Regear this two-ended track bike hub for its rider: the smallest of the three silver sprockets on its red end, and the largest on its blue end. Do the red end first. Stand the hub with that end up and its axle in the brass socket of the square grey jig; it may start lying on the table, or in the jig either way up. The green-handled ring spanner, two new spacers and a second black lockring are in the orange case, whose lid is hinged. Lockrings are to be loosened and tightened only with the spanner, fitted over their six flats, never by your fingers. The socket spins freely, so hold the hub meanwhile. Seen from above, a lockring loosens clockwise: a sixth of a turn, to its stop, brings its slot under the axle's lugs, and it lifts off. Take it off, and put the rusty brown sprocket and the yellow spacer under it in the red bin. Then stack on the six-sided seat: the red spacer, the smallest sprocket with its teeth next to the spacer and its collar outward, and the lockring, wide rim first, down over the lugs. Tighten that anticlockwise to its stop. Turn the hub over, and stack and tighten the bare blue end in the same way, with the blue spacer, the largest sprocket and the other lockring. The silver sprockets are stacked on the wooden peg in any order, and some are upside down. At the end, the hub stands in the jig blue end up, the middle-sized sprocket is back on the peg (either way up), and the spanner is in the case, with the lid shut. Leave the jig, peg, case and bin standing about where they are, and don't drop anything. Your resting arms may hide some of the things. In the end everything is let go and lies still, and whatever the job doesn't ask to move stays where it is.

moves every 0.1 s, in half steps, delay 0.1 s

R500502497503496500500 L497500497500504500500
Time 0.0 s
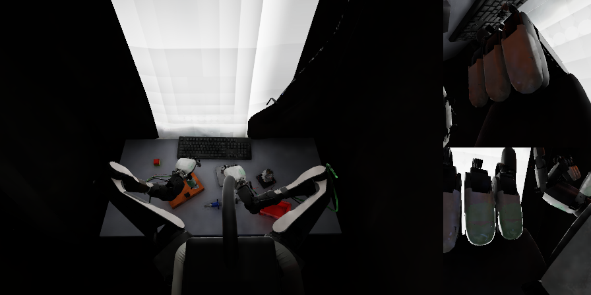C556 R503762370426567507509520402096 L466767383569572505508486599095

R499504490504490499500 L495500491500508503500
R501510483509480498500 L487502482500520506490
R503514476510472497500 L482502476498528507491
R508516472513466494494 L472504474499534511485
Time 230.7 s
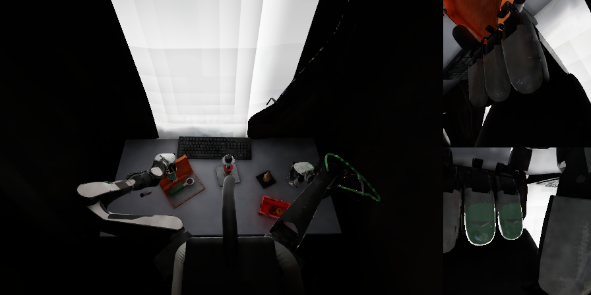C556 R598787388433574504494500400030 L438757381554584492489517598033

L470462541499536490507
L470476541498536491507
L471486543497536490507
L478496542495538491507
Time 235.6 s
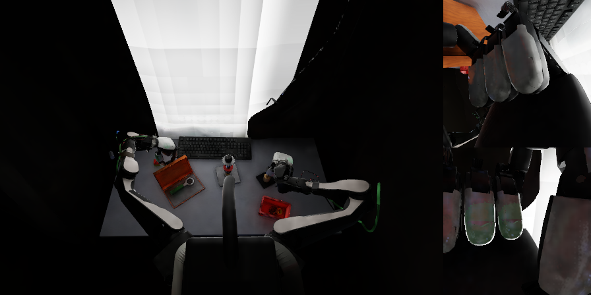C556 R563759388442575533449498414030 L426766402530569434579520557026

R503498503500510500490
R504502505500508500490
R508500504502508499490
R514496504502508499490
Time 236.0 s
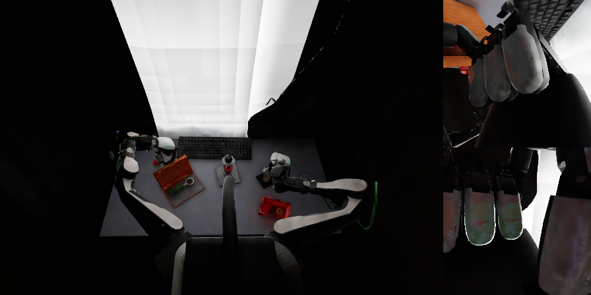C556 R560760388442575532448496415030 L426766402530569434579520557026

R519494504502508499490
R519492504503508500490
R521492506504508499490
R521494506503508497490
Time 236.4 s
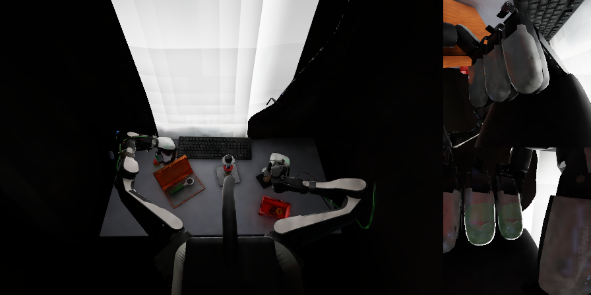C556 R559760388442574532447496415030 L426766402530569434579520557026

R515496503
R510496502
R507498502
hold
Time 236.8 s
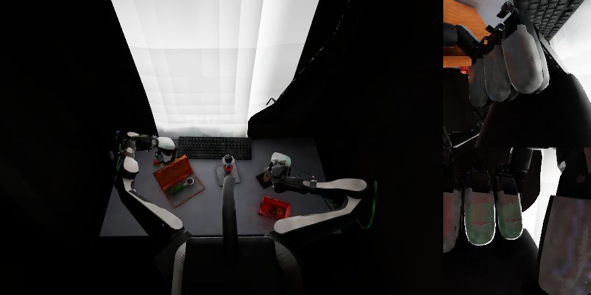C556 R561760388443575534446497416030 L426766402530569434579520557026

hold
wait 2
L506492492
L511486485500500497490
R503504500 L527474464499500493490
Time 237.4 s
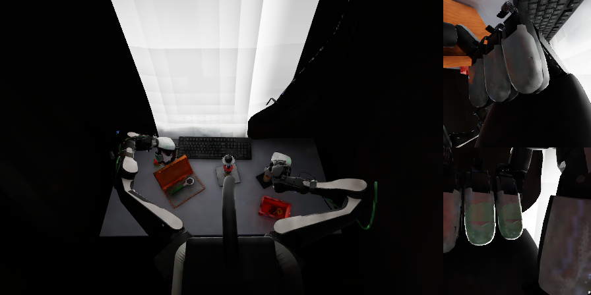C556 R561760388443575535445497416030 L426766402529570435579520558026

R504506502 L537464451501500492490
R504510502 L548464436499500490490
R501514502 L551472430501502489490
R500510500 L538482449498502491490
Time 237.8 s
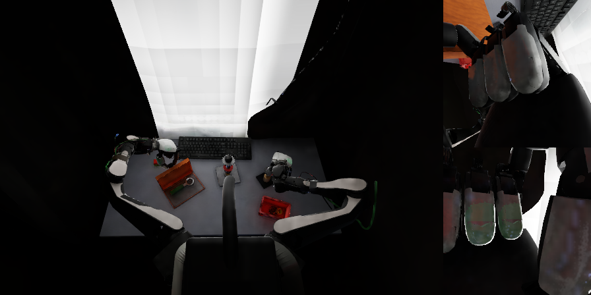C556 R562760389443574536444498417030 L431760394533570437579516559026

R497516497 L540494445498502491490
R496520498 L543500443501500492490
R497520497 L537502451498500494490
R496524498 L538512446496502495490
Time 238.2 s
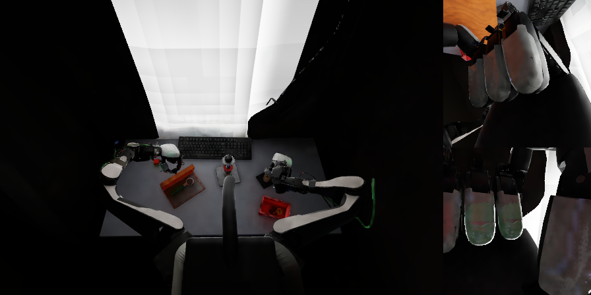C556 R563763389443574536444498417030 L439758385537568437580511559026

R497530500 L540520445500500494490
R497526497 L532518454
R497530497 L534528453498498494490
R496534498 L534536453500500494504
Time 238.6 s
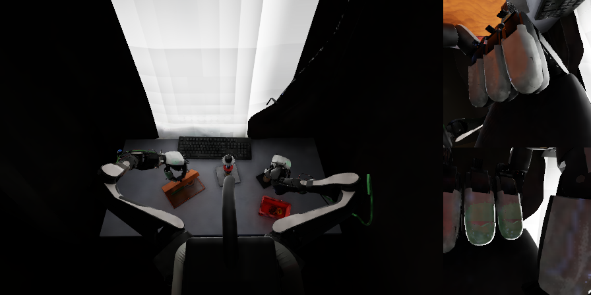C556 R562767389443574536444497417030 L445761376539567437581507558025

R497530497 L524530464
R496530495 L526540462496498495500
R496532498 L527548461499498493500
R499526498 L521538469
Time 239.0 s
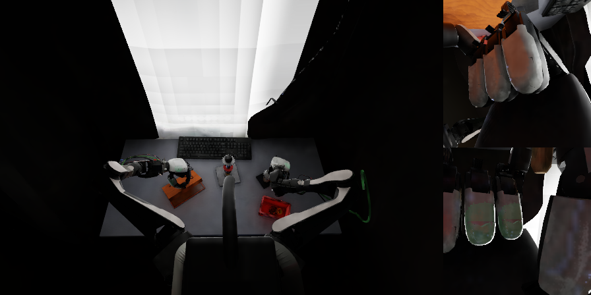C556 R562772389443574536444498417030 L451767369542566438582503558025

R497520497 L516540473497498497500
R496516498 L515540477499500496500
R496512498 L513538481499500496508
R497506497 L510532484
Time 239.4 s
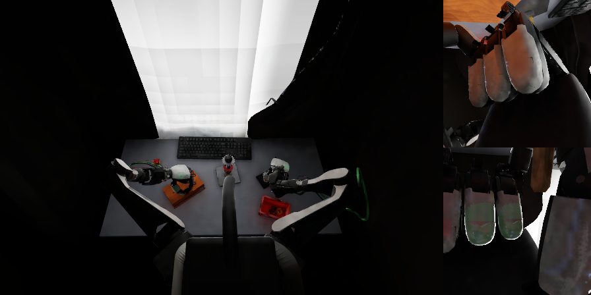C556 R563775389443574536444498417030 L454774364544565438581501558025

R497502497 L505518490500500497514
L503508495500500497511
R496502498 L502502496499500498516
R496502498 L500500500500500500515
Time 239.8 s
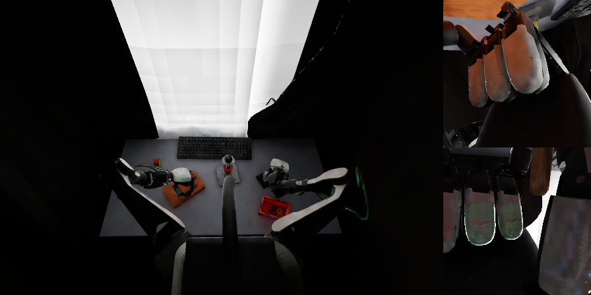C556 R562775389443574536444498417030 L455777363545565438581500559027

L497488505500500500516
L492476509500500500512
L490468513500500500509
L490468516503500500507
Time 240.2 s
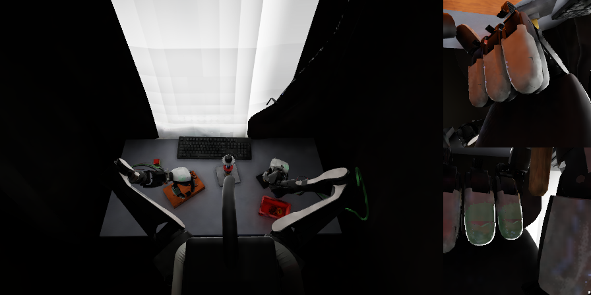C556 R562776389443574535445498417030 L454775363545563437581500558038

L492472515503500500505
L493476511501500502505
L494480508501500502505
L495486507
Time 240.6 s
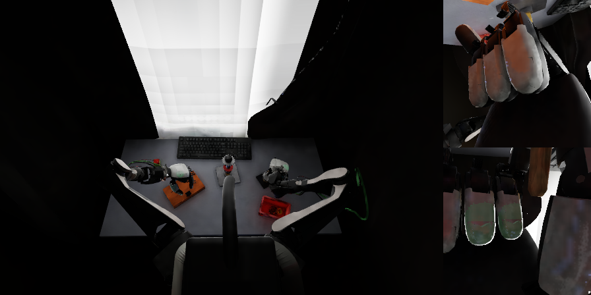C556 R562776389443574535445498417030 L453770365545564438581500558040

L495488507
L497486505
L496484508
L495488507
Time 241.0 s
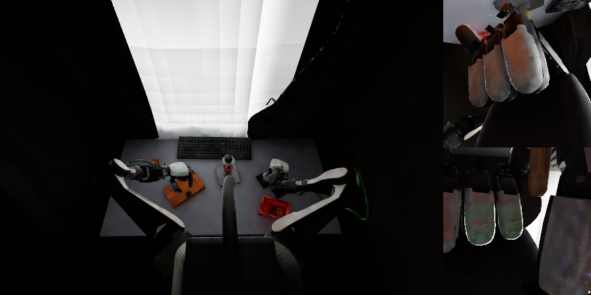C556 R562776389443574535445498417030 L452768366545564438581500558040

L498494504
hold
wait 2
R500500500500500500506
hold
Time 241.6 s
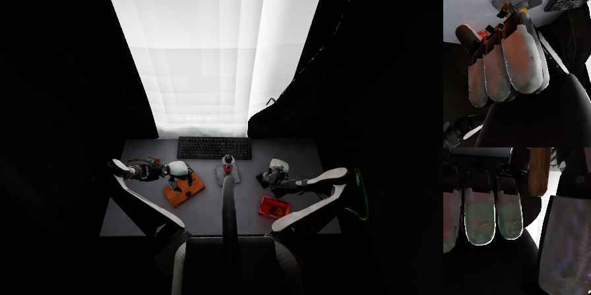C556 R562776389443574535445498417030 L452767367545564438581500558040

R500500500500500500514
R500500500500500500507
R500498500501500502512
R500498500500500500511
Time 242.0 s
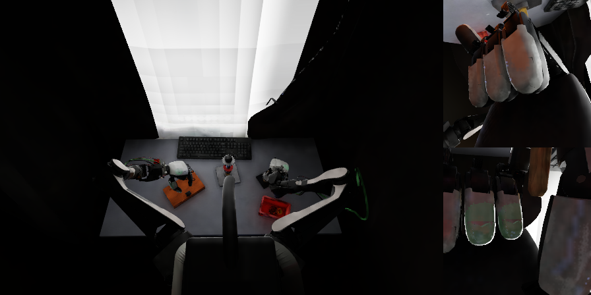C556 R562776389443574536445498417031 L452767367545565438581500558040

R503488500500500500512
R501478502500500500510
R501458502501500502508
R500442503501502502506
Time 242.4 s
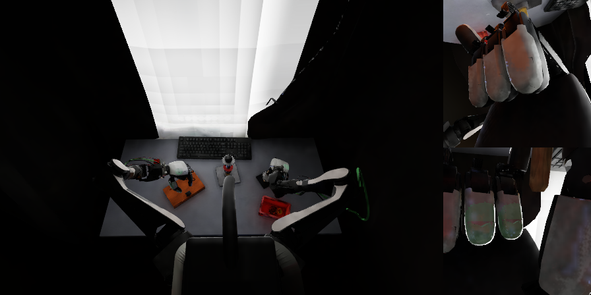C556 R563774389444575535445498416037 L452767367545564438581500558041

R500434503503502503506
R498432504503502503505
R498448501503502503505
R497460503502502506505
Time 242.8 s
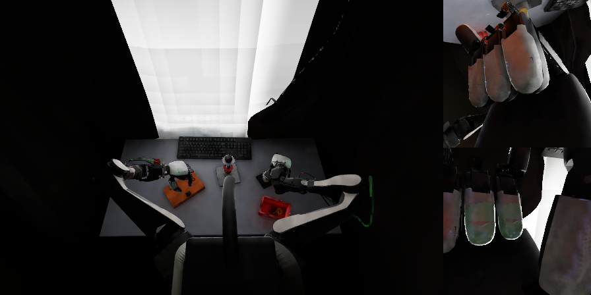C556 R563763389445576535445499416039 L452767367545565438581500558041

R498480501500502503505
R498490501501502502505
hold
hold
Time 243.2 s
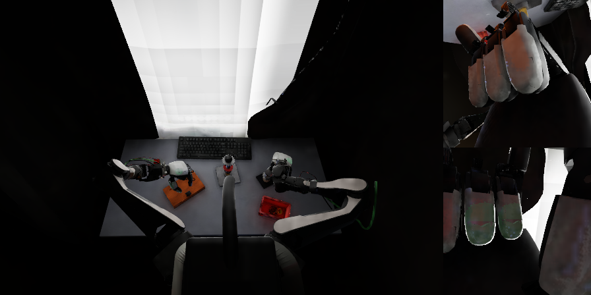C556 R563760389444575535445498417039 L452767367545564438581500558041

hold
hold
hold
hold
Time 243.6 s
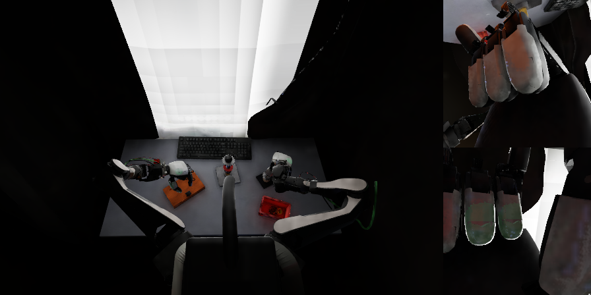C556 R562760389444575535445498417039 L452767367545564438581500558041

hold
hold
hold
hold
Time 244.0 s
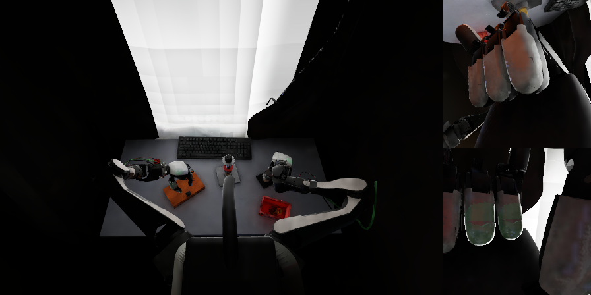C556 R562760389444575535445498417039 L452767367545564438581500558041

hold
hold
hold
hold
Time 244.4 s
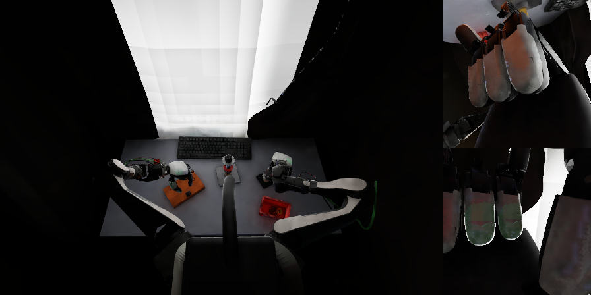C556 R562760389444575535445498417039 L452767367545564438581500558041

done
